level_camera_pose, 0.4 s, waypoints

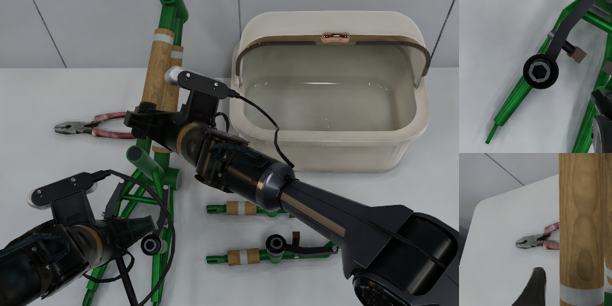R -143 655 486, -49 54 69, 80 59 10, 78. L -210 681 294, 0 88 47, 95 -15 28, 10. Camera 852, -5 84 54, 100 5 0
R464664371451554569580559510078 L448670323500588547595485528010

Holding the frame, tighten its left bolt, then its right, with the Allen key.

L444672324502592539580476555000
